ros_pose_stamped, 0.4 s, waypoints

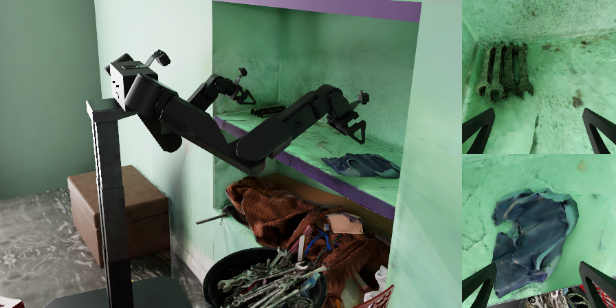R 610 -418 122, 55 -4 -83, -6 -100 0, 94. L 538 252 95, 85 -2 -52, -3 -100 0, 99. Camera -327 -1708 626, 35 87 -34, 93 -37 0
right_pose: {position: {x: 0.6102, y: -0.4176, z: 0.1219}, orientation: {x: 0.957, y: -0.028, z: 0.289, w: 0.011}}
right_gripper: {position: 0.0943}
left_pose: {position: {x: 0.5381, y: 0.2517, z: 0.0947}, orientation: {x: 0.872, y: -0.013, z: 0.489, w: 0.005}}
left_gripper: {position: 0.0992}

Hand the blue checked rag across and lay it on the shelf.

right_pose: {position: {x: 0.6396, y: -0.4190, z: 0.0920}, orientation: {x: 0.944, y: -0.165, z: 0.281, w: 0.051}}
right_gripper: {position: 0.0940}
left_pose: {position: {x: 0.5417, y: 0.2304, z: 0.1063}, orientation: {x: 0.843, y: -0.081, z: 0.531, w: 0.013}}
